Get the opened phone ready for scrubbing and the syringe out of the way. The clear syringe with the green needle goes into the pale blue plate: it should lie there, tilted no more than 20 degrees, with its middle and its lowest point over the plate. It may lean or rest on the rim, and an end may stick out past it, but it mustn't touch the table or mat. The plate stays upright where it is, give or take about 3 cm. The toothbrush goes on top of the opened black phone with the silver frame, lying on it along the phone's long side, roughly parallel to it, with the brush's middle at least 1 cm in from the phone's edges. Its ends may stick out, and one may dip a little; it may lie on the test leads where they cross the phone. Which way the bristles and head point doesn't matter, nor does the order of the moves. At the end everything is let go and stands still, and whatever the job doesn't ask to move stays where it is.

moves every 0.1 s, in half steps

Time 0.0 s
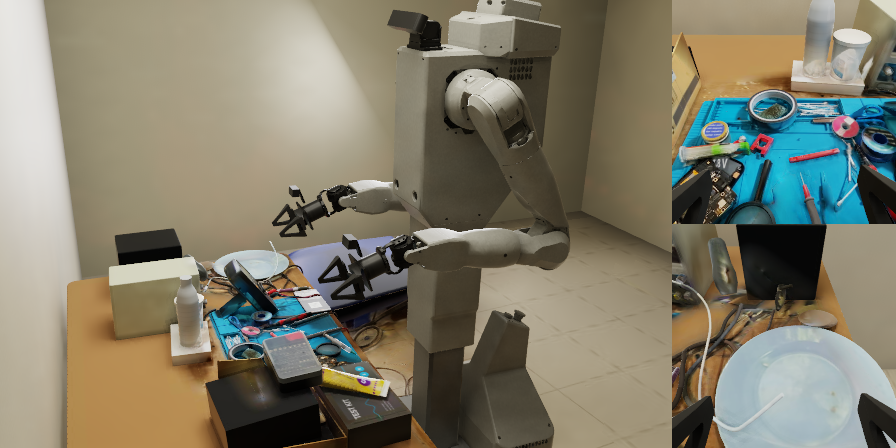C520 R449688750412536469467499594088e600676798 L489683633411532468466500594089e636677693

R507502488500500494495 L511496487
R513502477500502487495 L522490474
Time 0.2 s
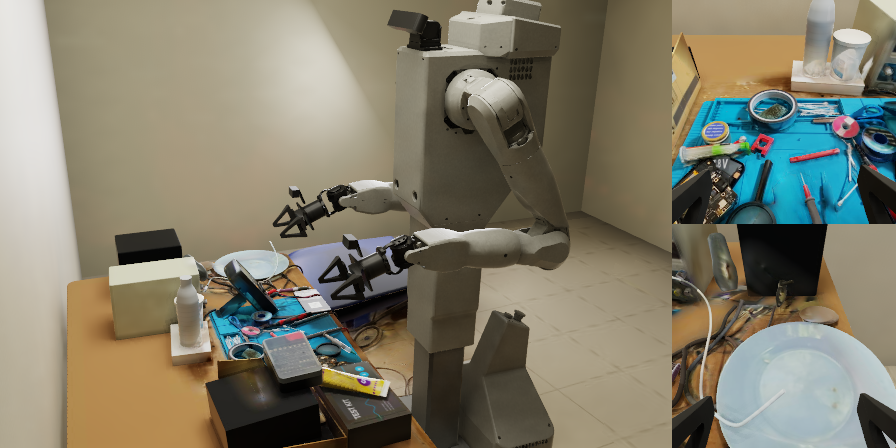C520 R449689749413538470467500594088e601676798 L489683632411532468466500594089e636677693

R520500458499502478484 L536488454
R523496449498504476488 L545486446
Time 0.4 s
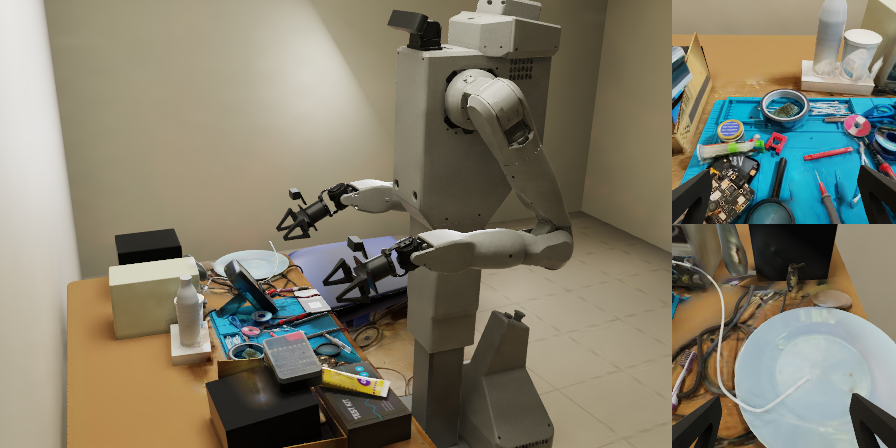C520 R453690744417547470468503595075e601677793 L493682626411532467465500594089e639677691

R516492457499504480493e484510479 L540488455
R515496459499504480487e480510484 L539488457
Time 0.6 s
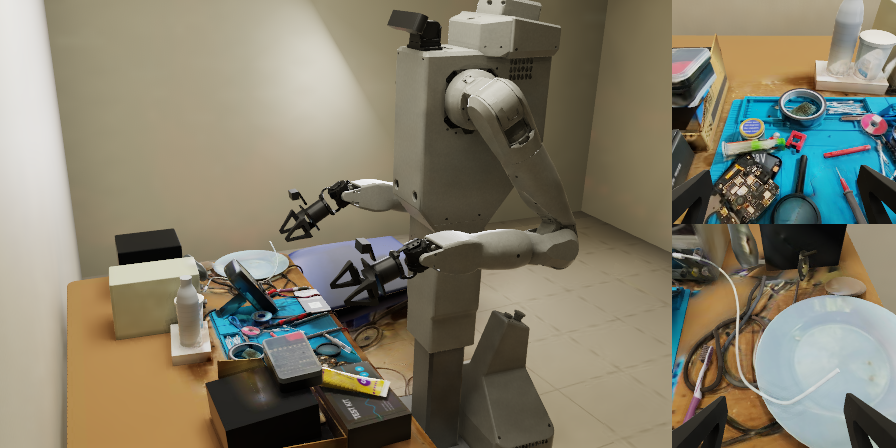C520 R455690738420553471469507595068e600678790 L497681620411532467465500594089e641676689

R514504461499502478487 L543486454
R512502462499502478493 L543486454
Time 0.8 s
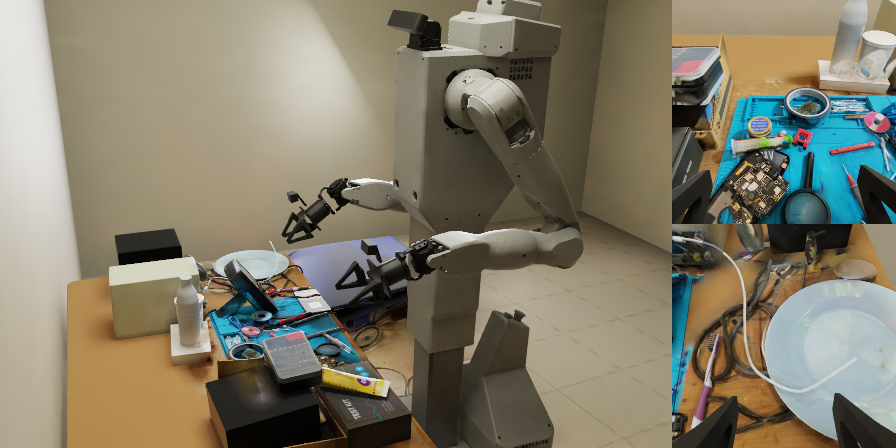C520 R457691736425559472471508595058e598678787 L501680616411533467465500594089e643675687

R515506452496502477488 L547486447
R514510450496504475487e443520522 L545486453
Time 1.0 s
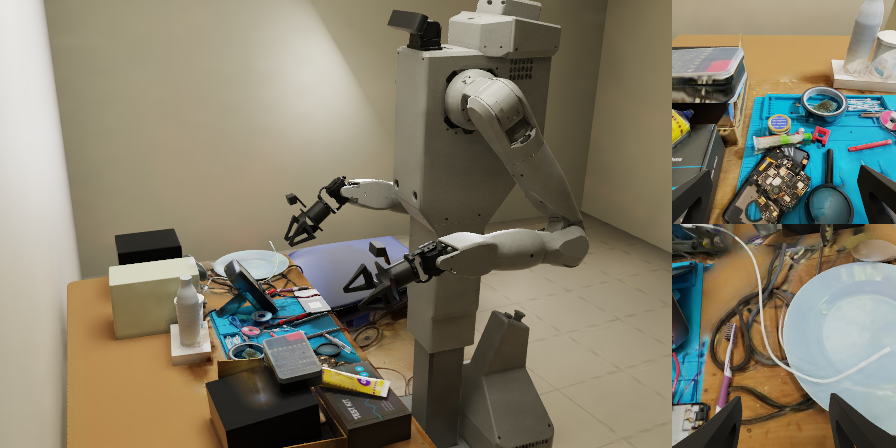C520 R459692731429565471473513595049e597679783 L505679610411533467465500594089e646674684

R509512459498504476492e409526586 L542486456
R506528453503498486490e415522597 L541486451
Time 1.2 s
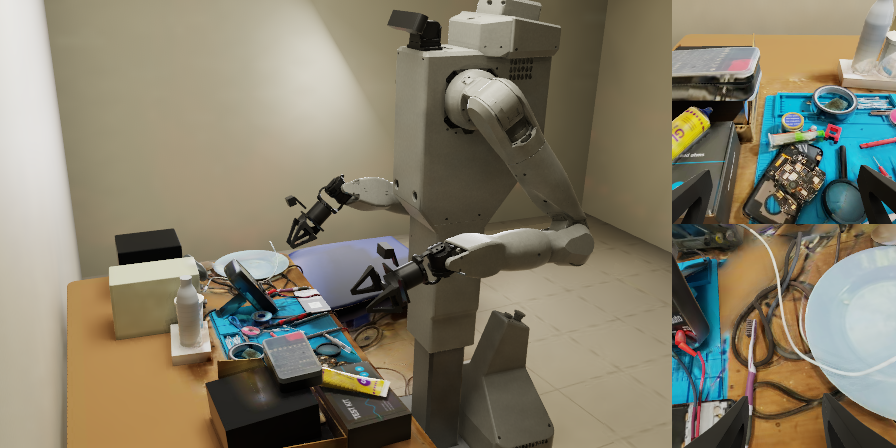C520 R461692726433568471475517595043e592681787 L510678605411533467465500594089e648673682

R504544455506500496491e434514569 L541486453
R507552441504498501494 L544486450
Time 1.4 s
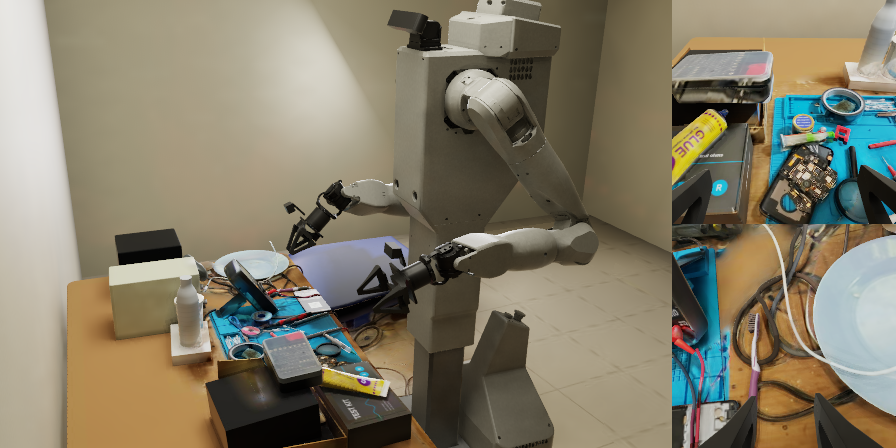C520 R461696720433569471475515596035e586682793 L513675600411532467465500594089e650672680

R502548449501500503492 L540488455
R497544467501500503492 L533494463
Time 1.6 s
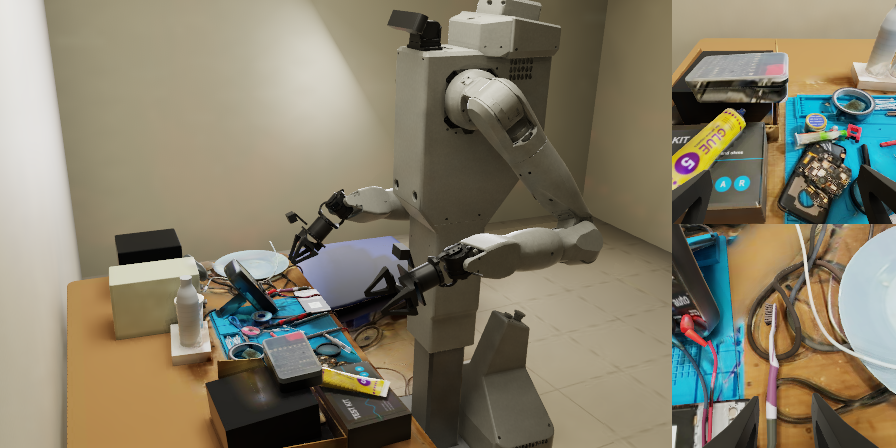C520 R462702715434569471474515595029e585682793 L517674595411532467465500594089e651670678

R494536476501500503495e476504513 L527494474
R492526482e472504517 L520494480
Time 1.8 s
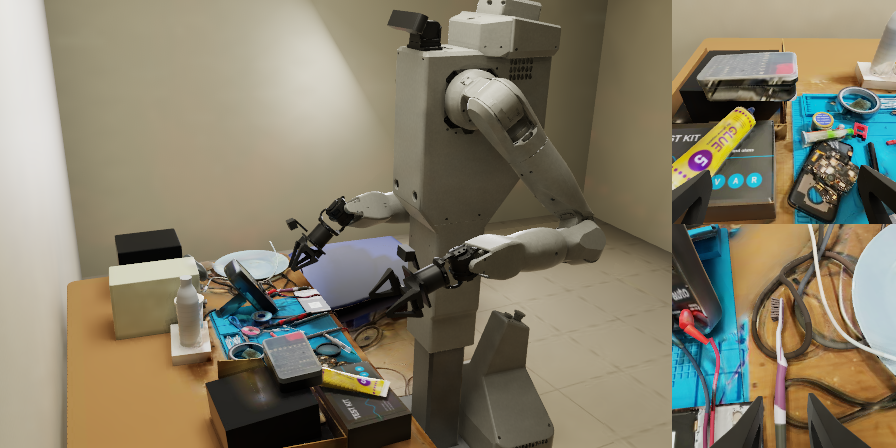C520 R462705712433568471474515595027e584683793 L519674593411533467465500594089e652670677

R490522488501500503500 L517494483
R491514495 L512496491
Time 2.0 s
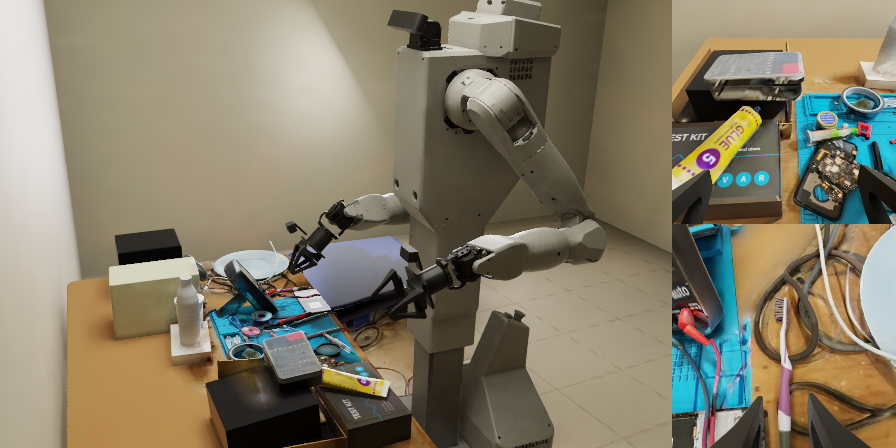C520 R462707711433568471474515595027e582683794 L521674591411533467465500594089e653669676

R496512494 L511496493
R497510490 L508496495
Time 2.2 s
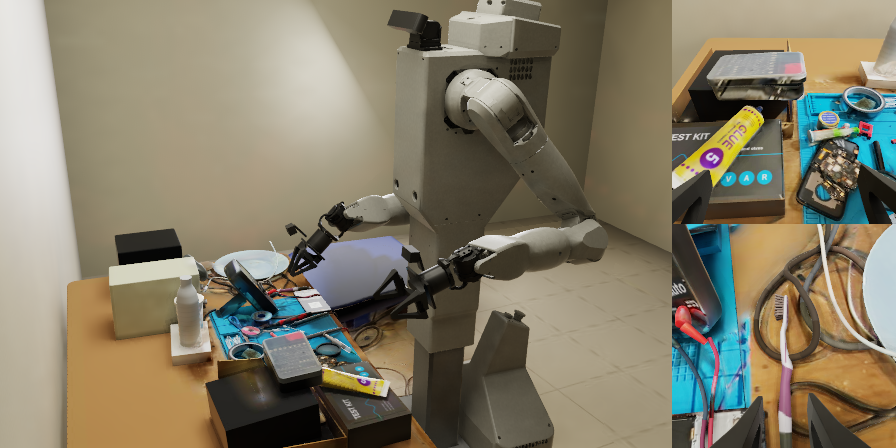C520 R462708711433568471474515595027e582683794 L521674591411533467466500594089e653669676

R495510490e485502507 L510496491
R495512492501502503500e484502509 L510496491
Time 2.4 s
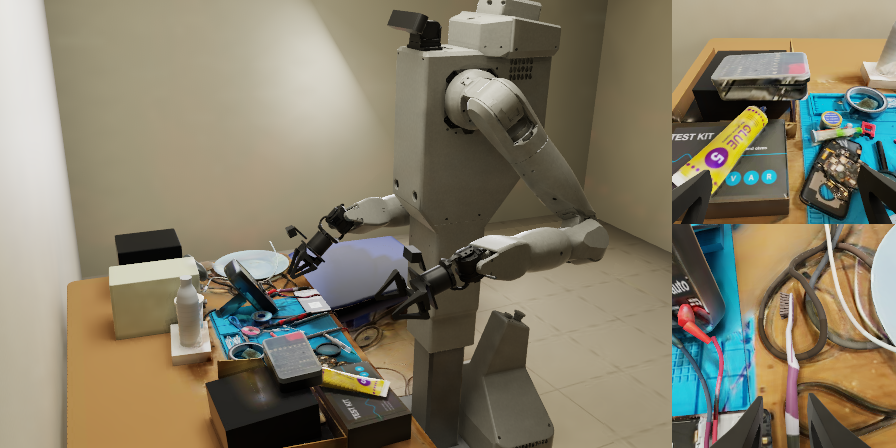C520 R462709709433568471474515595027e581683794 L522673589411533467465500594089e654669676

R494510493 L511496493
R494512500 L511496493e497502508
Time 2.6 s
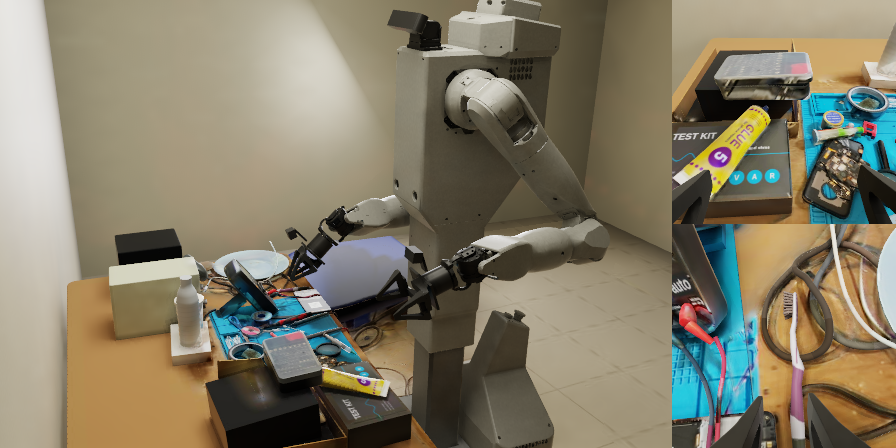C520 R462710708432568471475515596027e580683794 L523673588411533468466500594089e654669675

R496506500 L508498496e495504509
R496502500
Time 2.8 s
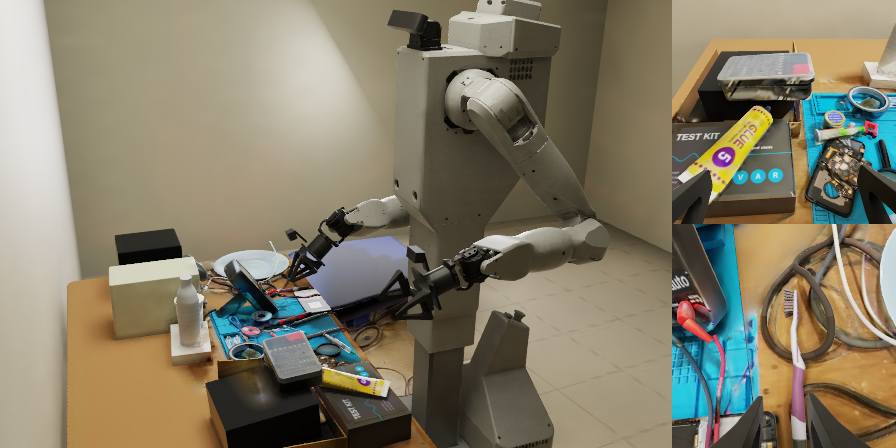C520 R462711708432568471475515596027e580683794 L524673588411532468466500594089e654669675

R495500502
R495500502
R495500502
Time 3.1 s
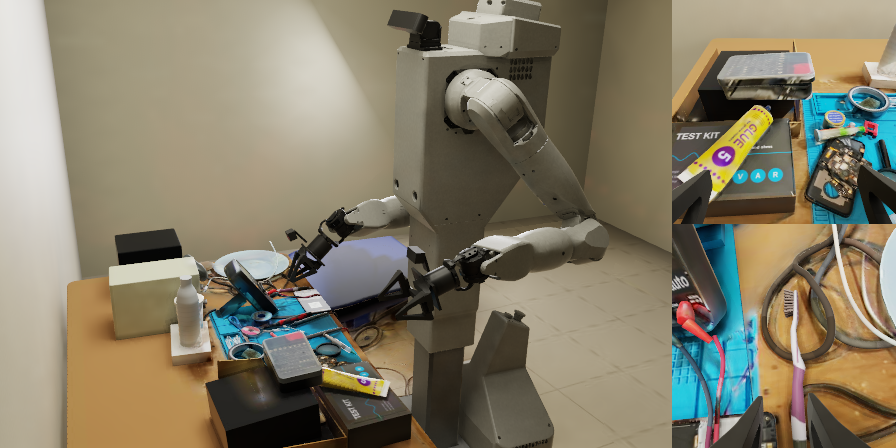C520 R462711708432568471475515596027e580683794 L524673588411532468466500594089e654669676

R495500502
hold
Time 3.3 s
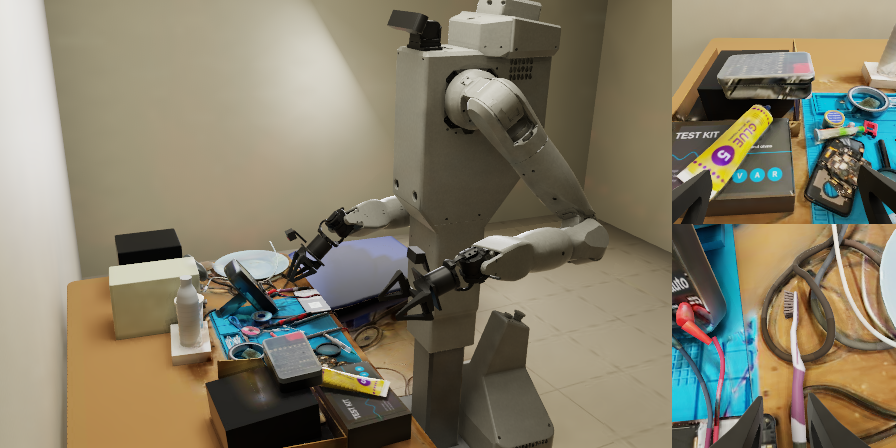C520 R461711708432568471475515596027e580684794 L524673588411532468466500594089e654669676

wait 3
R496504500
R491508501499498502500
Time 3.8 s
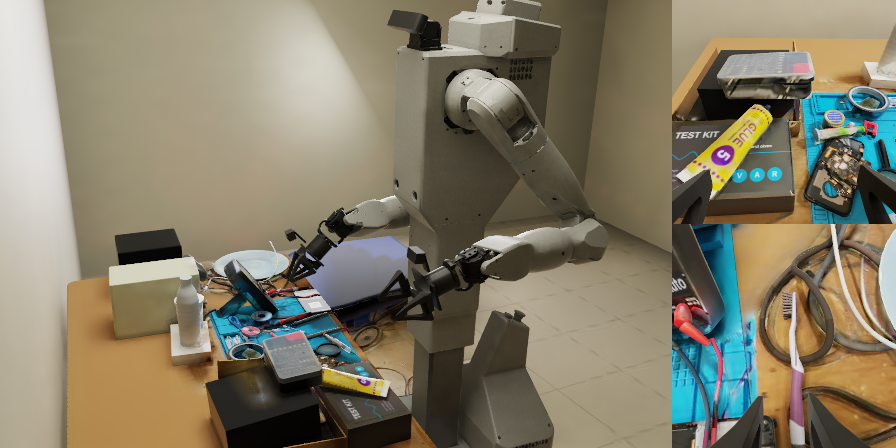C520 R461711708432568471475515596027e580684794 L524673588411532468466499594089e654669676

R489510500
R489510502
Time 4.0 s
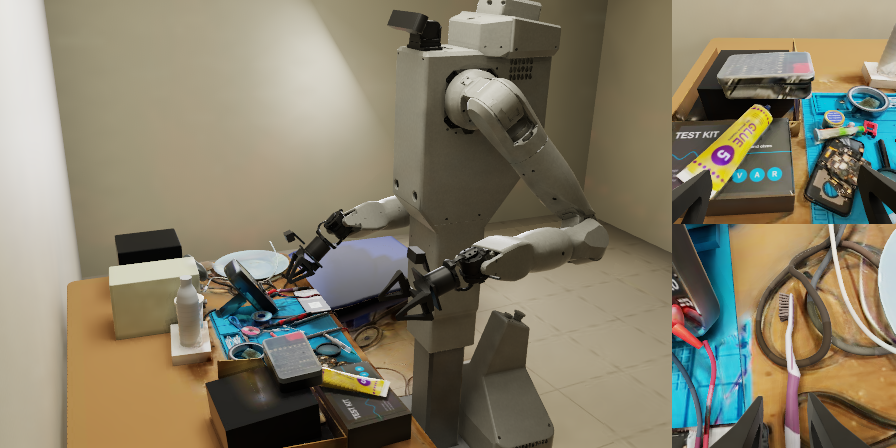C520 R460712709432567471474514596027e578684795 L524673588411532468466499594089e654669676

R489510500
R490510498
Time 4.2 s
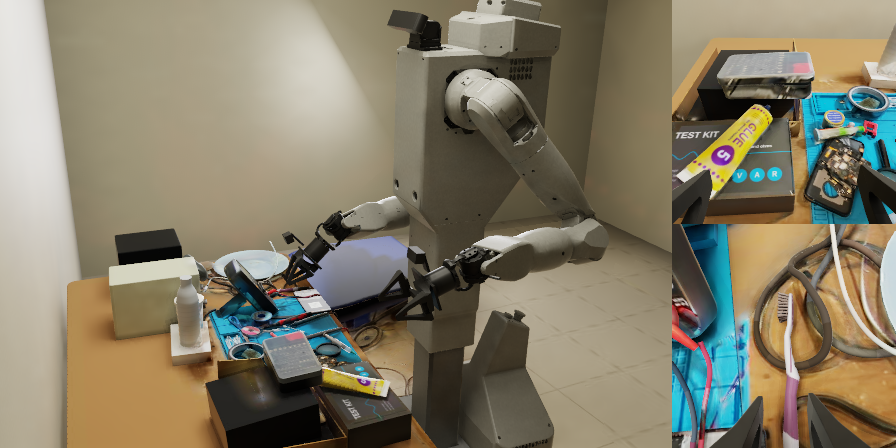C520 R459714708432567471474514595027e577684795 L524673588411532468466499594089e654669676

R492506499
R496510500e488500510
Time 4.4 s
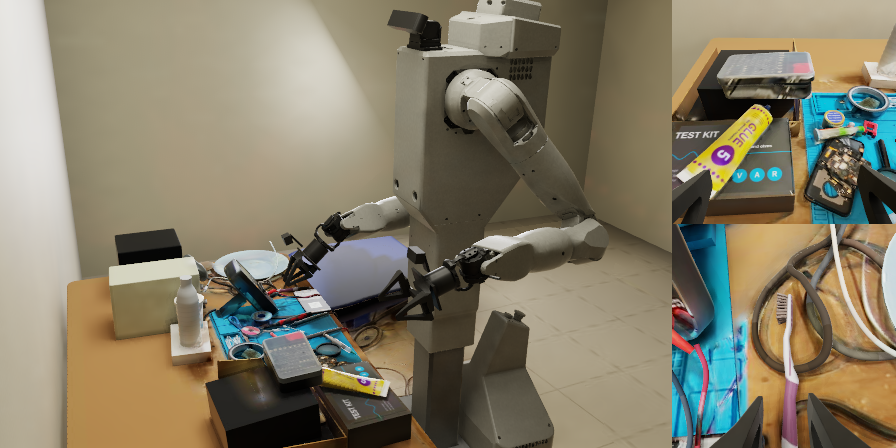C520 R458714708431567471474514595027e577684796 L524673588411532468466499594089e654669676

R498512499e489500513
R499514502
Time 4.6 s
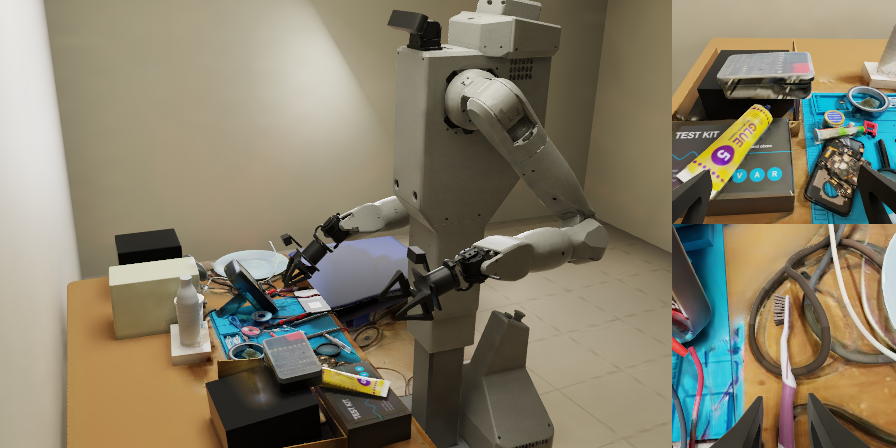C520 R457715709431567471474514595027e575684797 L524673588411532468466499594089e654669676

R503514499
R503514497
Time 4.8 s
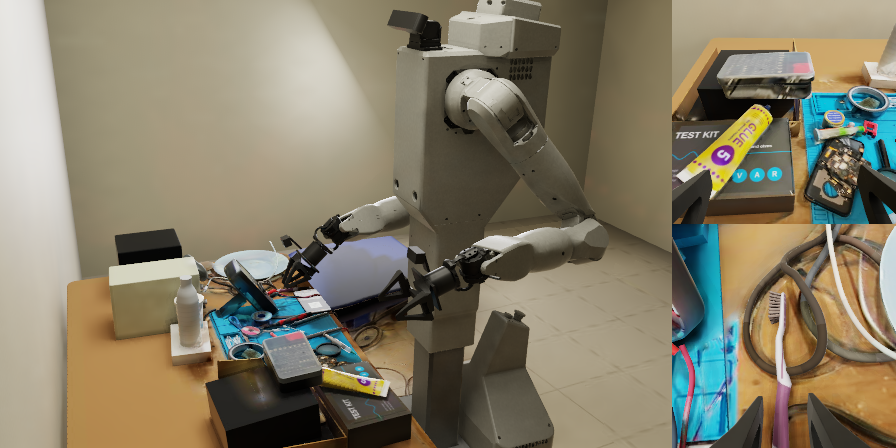C520 R457717709431567472474514596027e575684797 L524673588411532468466499594089e654669676

R503514497
R501514498
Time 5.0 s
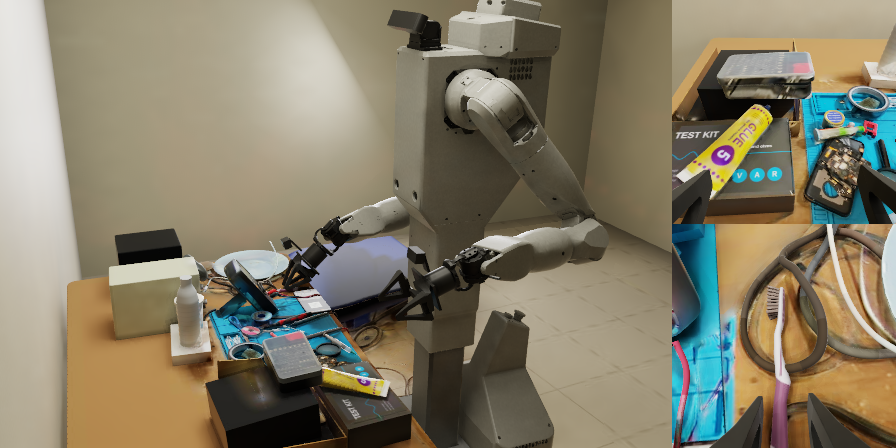C520 R457718709431567472475514596027e575684797 L524673588411532468466499594089e654669676

R501514496
R501514496
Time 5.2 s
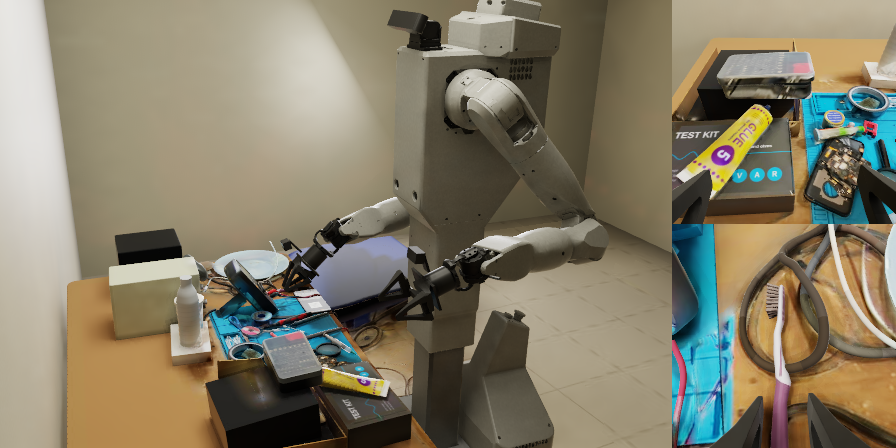C520 R457719709431567472475514596027e575684797 L524673588411532468466499594089e654669676

R503516497
R505520498
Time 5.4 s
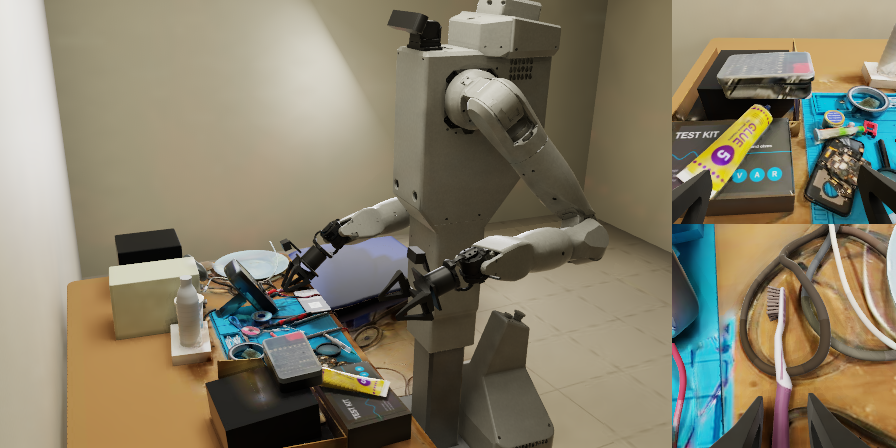C520 R457719709430566471475515596027e575684797 L524673588411532468466499594089e654669676

R506522500
R500500500500500500500
